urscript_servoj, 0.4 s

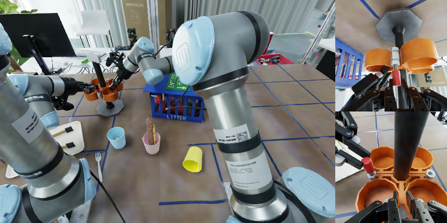R joints 116 -51 81 -150 -58 -46, 599 234 150, 11 66 -75, 99 -17 1, 22. L joints -62 -93 -143 7 45 222, 537 294 201, 74 -42 -53, 51 86 3, 16. Camera -144 -25 651, 73 -3 -68, -6 -100 -2
servoj([2.0329, -0.8837, 1.4202, -2.6247, -1.0080, -0.8115]) # right
rq_move(188) # right
servoj([-1.0778, -1.6273, -2.5022, 0.1232, 0.7791, 3.8730]) # left
rq_move(206) # left

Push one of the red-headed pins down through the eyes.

rq_move(254) # right
servoj([-1.0778, -1.6491, -2.5082, 0.1509, 0.7791, 3.8717]) # left
rq_move(254) # left
